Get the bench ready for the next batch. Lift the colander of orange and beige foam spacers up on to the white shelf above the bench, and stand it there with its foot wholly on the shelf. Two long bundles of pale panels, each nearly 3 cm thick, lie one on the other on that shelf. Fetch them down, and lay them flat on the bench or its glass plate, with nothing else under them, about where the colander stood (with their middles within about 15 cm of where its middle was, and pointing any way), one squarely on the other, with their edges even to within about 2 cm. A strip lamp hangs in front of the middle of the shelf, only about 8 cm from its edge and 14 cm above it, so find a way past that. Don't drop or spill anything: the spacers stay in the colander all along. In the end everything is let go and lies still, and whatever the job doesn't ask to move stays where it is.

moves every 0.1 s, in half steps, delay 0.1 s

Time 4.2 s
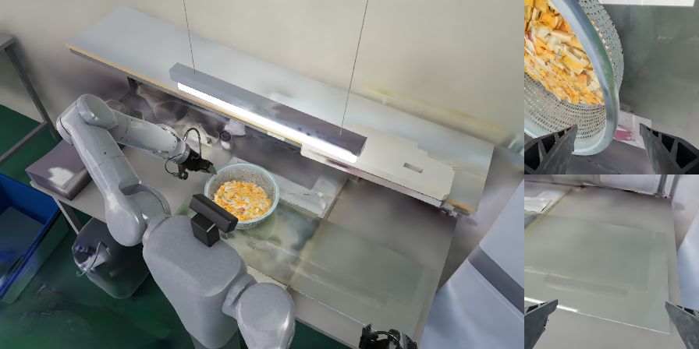C552 R585791347525558577596498470082e509724257 L455805495555582515424541550047e389691444

L527554504
L528554505
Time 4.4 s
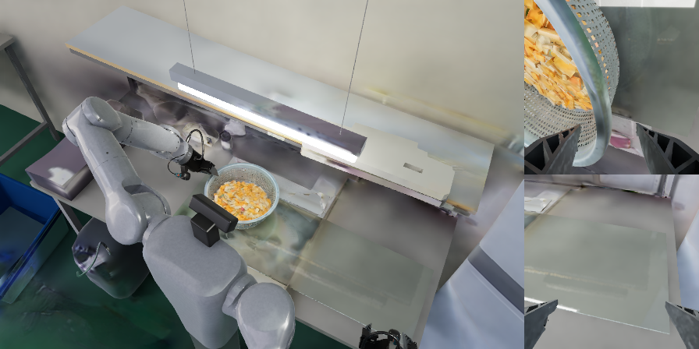C552 R585791347525558577596498470082e509724257 L458810496555583514424542550045e391695447

L521544503
L516532501
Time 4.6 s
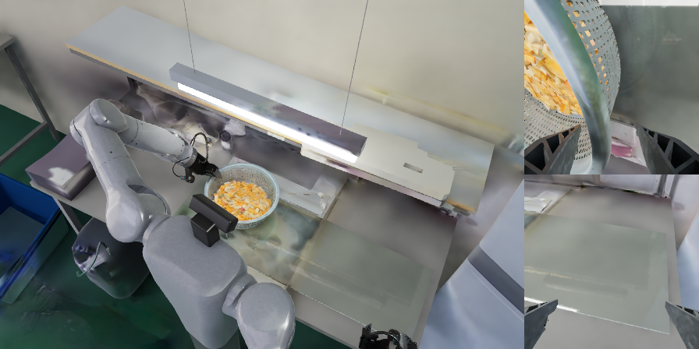C552 R585791347525558577596498470082e509724257 L460814496555583513424542549045e393699450

L508516502500500500460
L503506501500500500460
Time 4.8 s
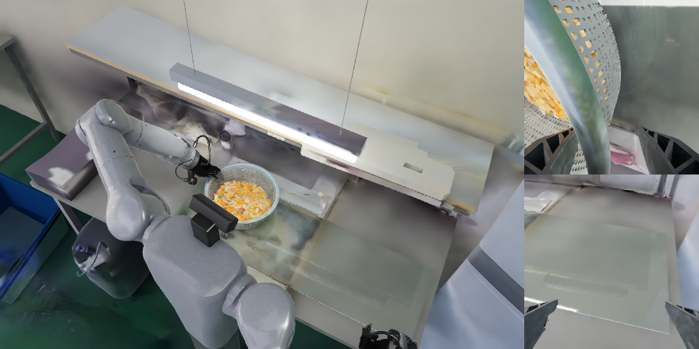C552 R585791347525558577596498470082e509724257 L461816496555583513424542550030e395700451

L500502500500500500470
L496504501499498503485
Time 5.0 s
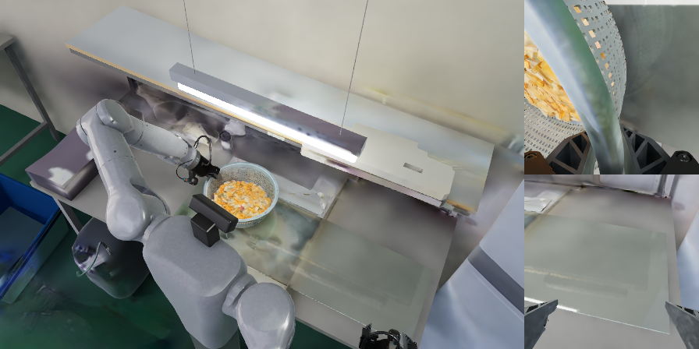C552 R585791347525558577596498470082e509724257 L462816496555582513424543550016e395700451

L496504501499498503485
L496504501500500500485
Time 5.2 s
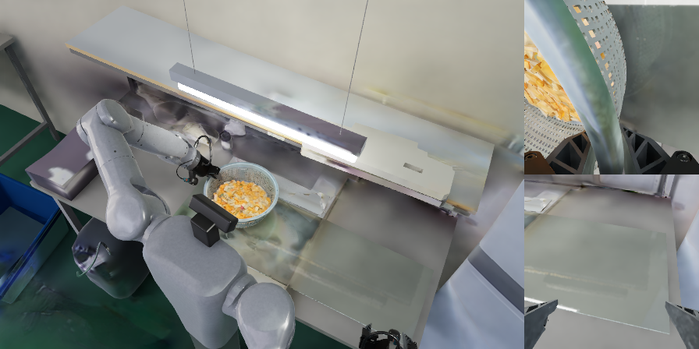C552 R585791347525558577596498470082e509724257 L462816496555583513424542549016e395700451

L497490499498500497490
L497478499494500495490
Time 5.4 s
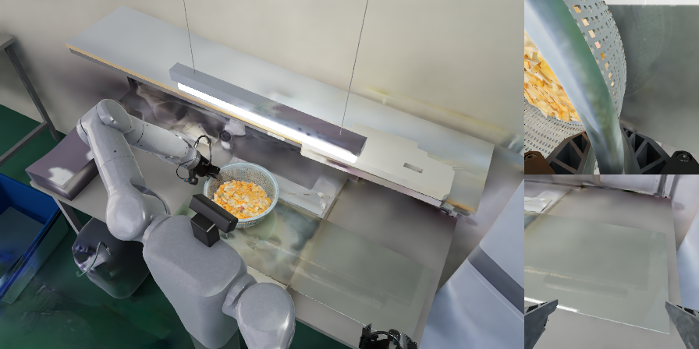C552 R585791347525558577596498470082e509724257 L461816496555583513424543549016e395700451

L494450499492500491490
L491428501491500487490
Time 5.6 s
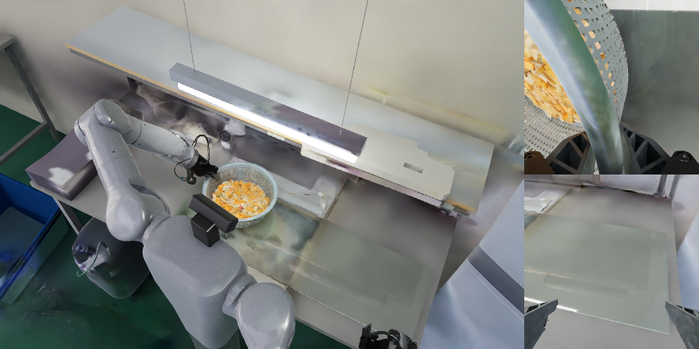C552 R585791347525558577596498470082e509724257 L459812495556582509425546548016e392698449

L477426499497500488490
L463434496500500493490
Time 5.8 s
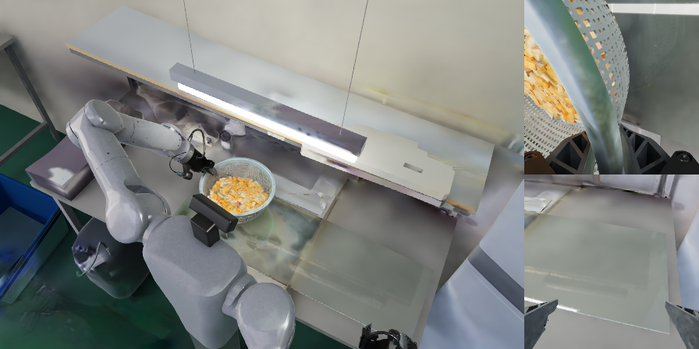C552 R585791347525558577596498470082e509724257 L457806495559580507427549547016e388696446

L471452496
L483464500
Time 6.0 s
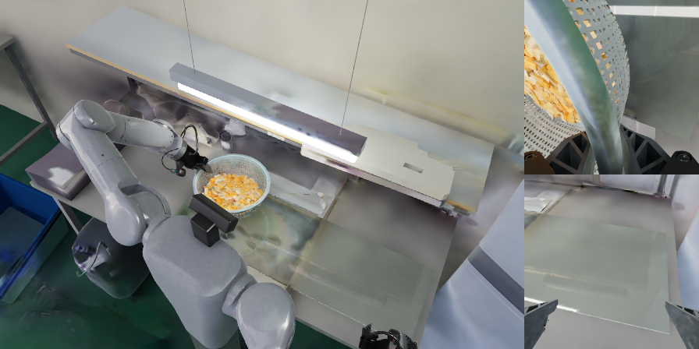C552 R585791347525558577596498470082e509724257 L452801494560580507427550546016e386693443

L496480498
L504490499
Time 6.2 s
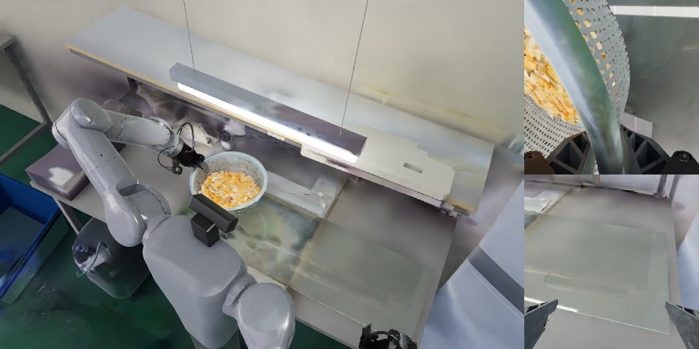C552 R585791347525558577596498470082e509724257 L451799494560580507427550547016e385691442

L508492502
L507492503
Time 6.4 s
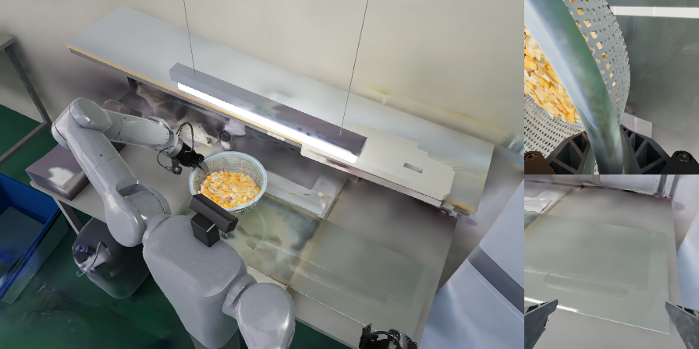C552 R585791347525558577596498470082e509724257 L451799494560580507427550547016e385691441

L506494501
L506494501
L506496501
L503496501
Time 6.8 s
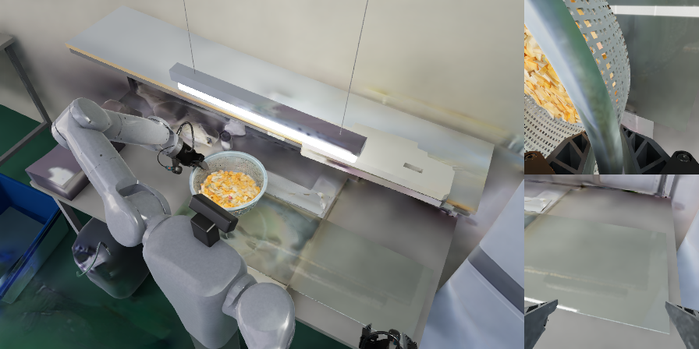C552 R585791347525558577596498470082e509724257 L452799494560580507427551547016e385691441

hold
hold
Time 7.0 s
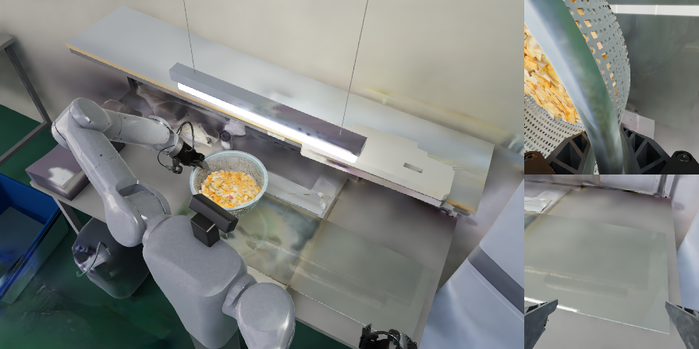C552 R585791347525558577596498470082e509724257 L452798494560579507428551547016e385690441

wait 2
L487492499500496500490
L474484498501492502490
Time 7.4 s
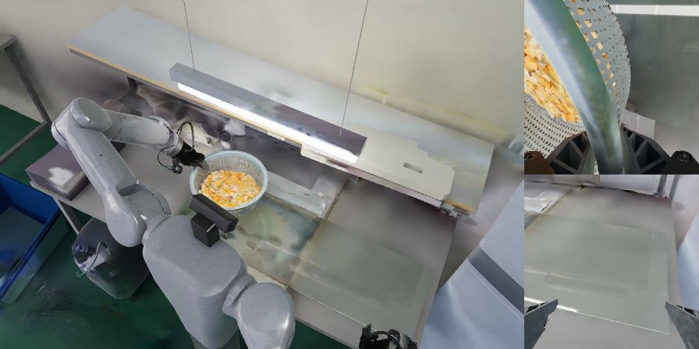C552 R585791347525558577596498470082e509724257 L451798494561579508427551546016e385689441

L448468499503486501490
L427454499503480501490
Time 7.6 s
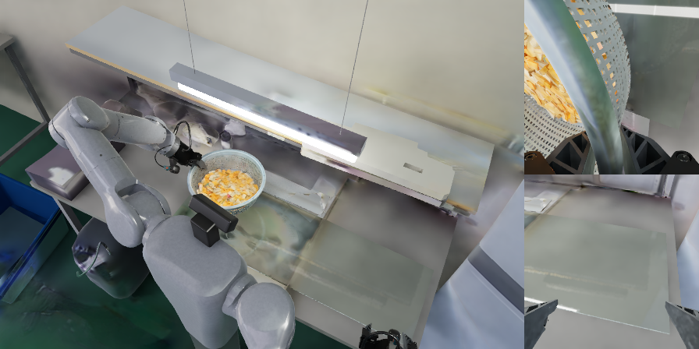C552 R585791347525558577596498470082e509724257 L447795493560579511425551543016e385685438

L405444499502474503490
L396438496504470502490
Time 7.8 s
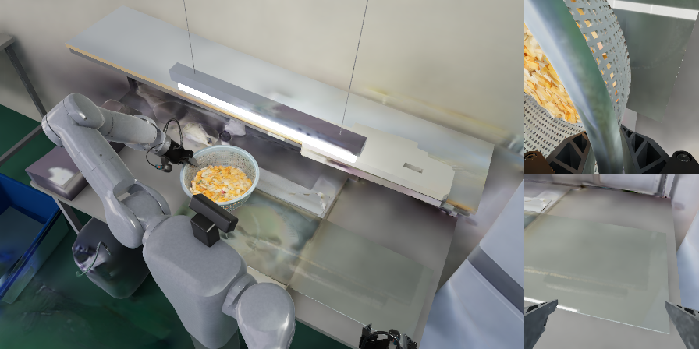C552 R585791347525558577596498470082e509724257 L438790493559579517422551536016e385678433

L390436495504470502490
L390436495502470503490
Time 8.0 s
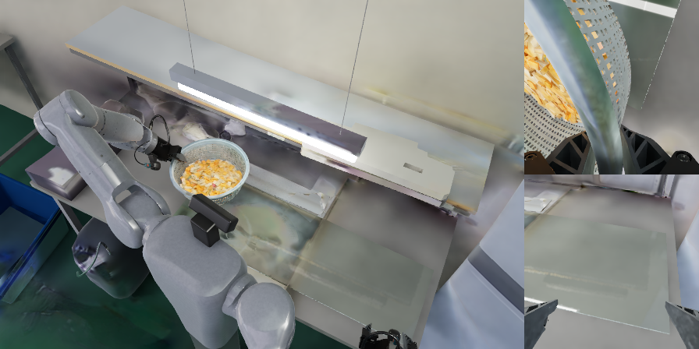C552 R585791347525558577596498470082e509724257 L427783492557579524418550527016e386671427

L391434497502470503490
L393436496504470502490
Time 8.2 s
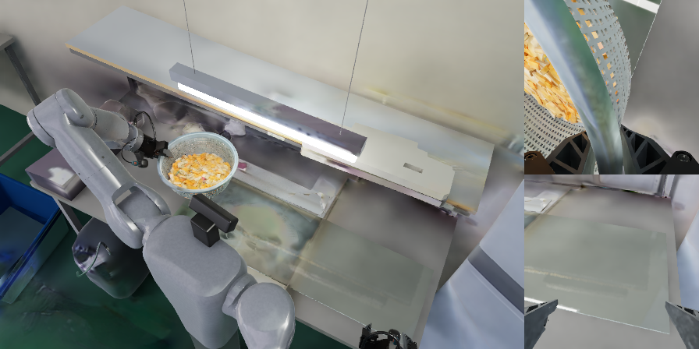C552 R585791347525558577596498470082e509724257 L417776492553579530415550519016e387666421

L391436497504470502490
L392434494501470502490
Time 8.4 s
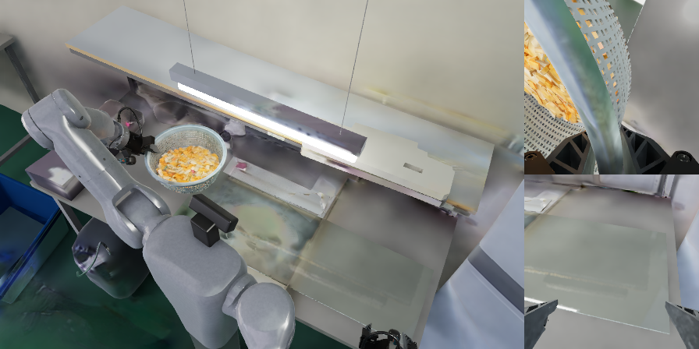C552 R585791347525558577596498470082e509724257 L406770491550579537414550510016e388661416

L395424499502470503490
L400418503504468502490
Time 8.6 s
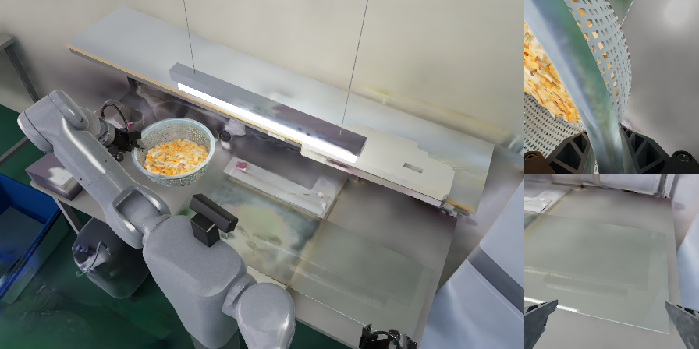C552 R585791347525558577596498470082e509724257 L396763491545579542413549501016e390658411

L408410507504470502490
L414406508504472502490
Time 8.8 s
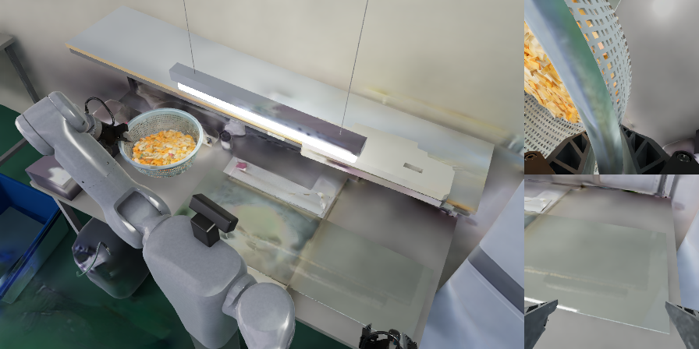C552 R585791347525558577596498470082e509724257 L387754491540579547414549491016e392655406

L424396513504472502490
L433392512503472501490
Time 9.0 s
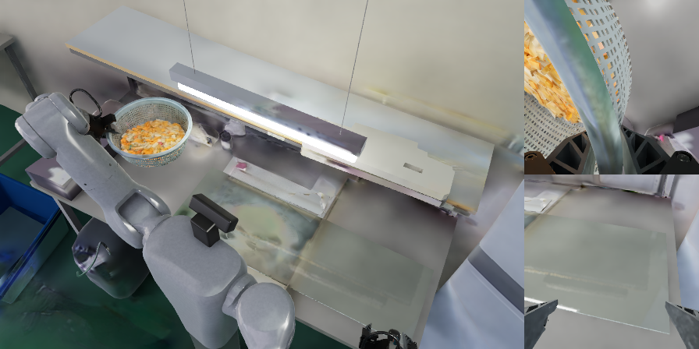C552 R585791347525558577596498470082e509724257 L379744492536578551415550483016e395653403

L443386519502474503490
L450384522502476503490
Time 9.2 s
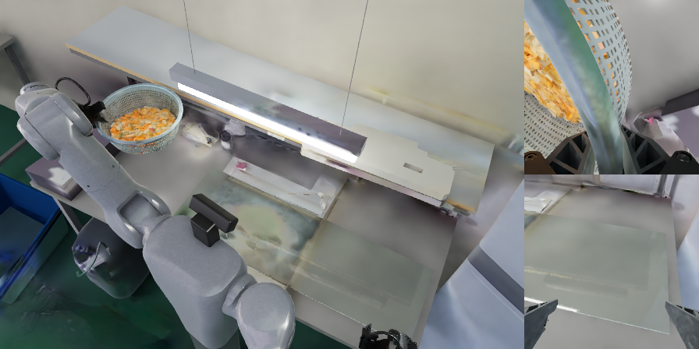C552 R585791347525558577596498470082e509724257 L374733494531578555418551475016e398651401

L478394546502478503490
L500406568501478504490
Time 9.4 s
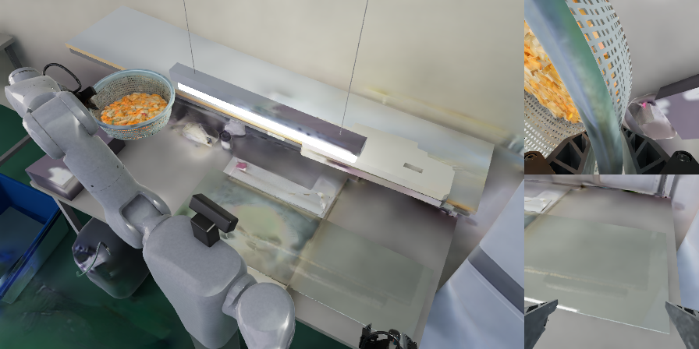C552 R585791347525558577596498470082e509724257 L371721498526577558420551468016e403650403

L534446586497488507490
L554476596497492507490
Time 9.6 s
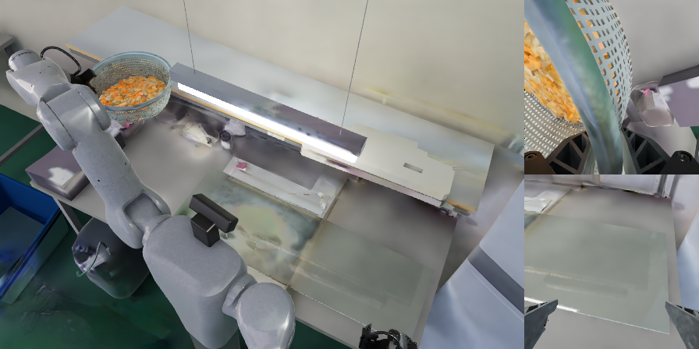C552 R585791347525558577596498470082e509724257 L374714507522577560422551464016e410649409

L568500596495496506490e574520587
L570508595496498508490
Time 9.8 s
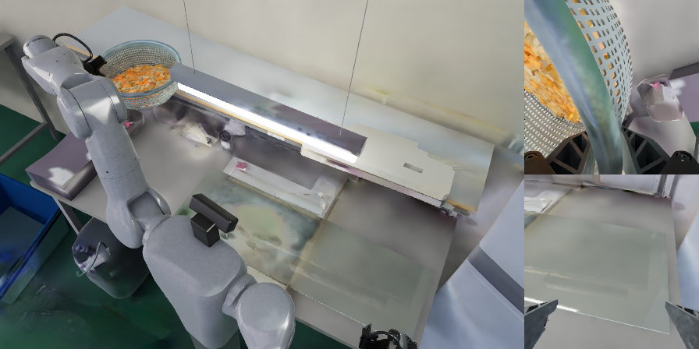C552 R585791347525558577596498470082e509724257 L381713517520578560423550461016e417651417

L570510595496498508490
L570510595496496508490
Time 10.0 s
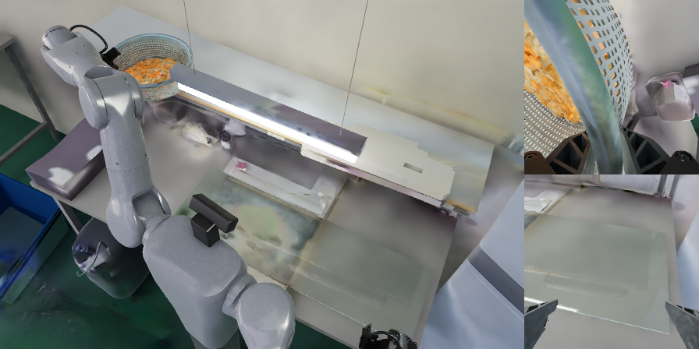C552 R585791347525558577596498470082e509724257 L389714527519578559423549460016e423654425

L570508595496496508490e505532550
L574506597e487536548
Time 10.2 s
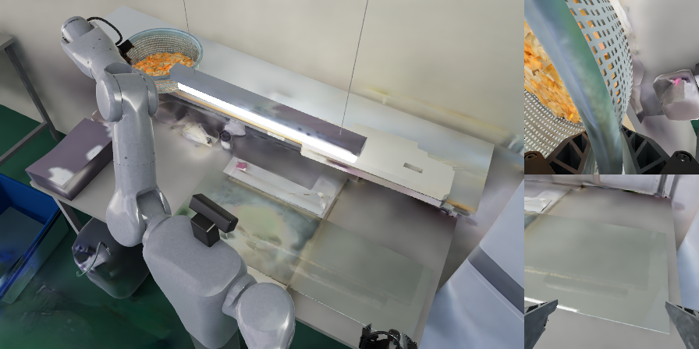C552 R585791347525558577596498470082e509724257 L395715536514580558422545457016e425658431

L575502596500500500490
L570504592498498504490
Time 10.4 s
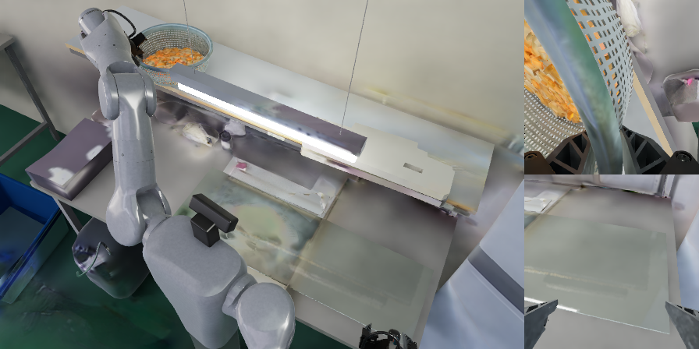C552 R585791347525558577596498470082e509724257 L403715546515580559423547456016e425663436

L550524565496500508490e489550548
L535536544497502509490e484536530
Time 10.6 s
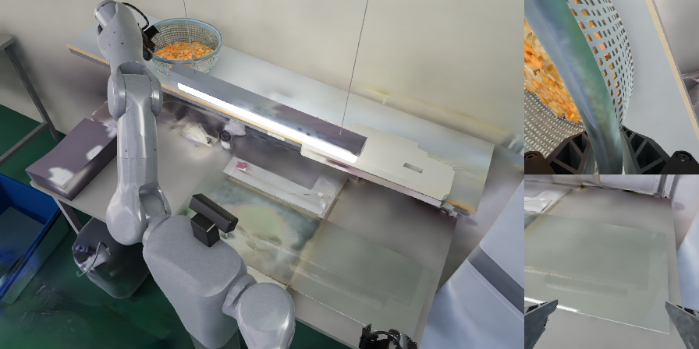C552 R585791347525558577596498470082e509724257 L409717554512581557422543455016e425668441

L519534521
L512524511499500503490
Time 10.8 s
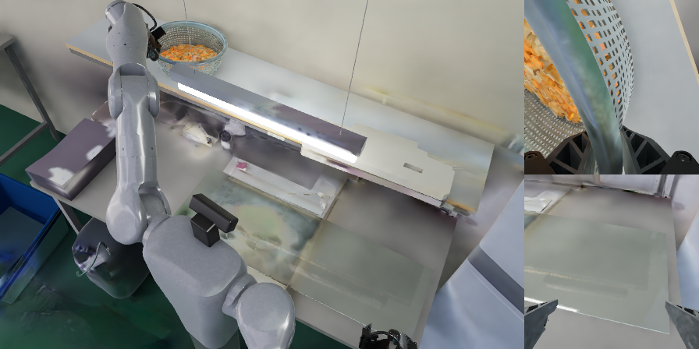C552 R585791347525558577596498470082e509724257 L412720556511582557421542455016e424670443

L498516501
L498510497e491502501
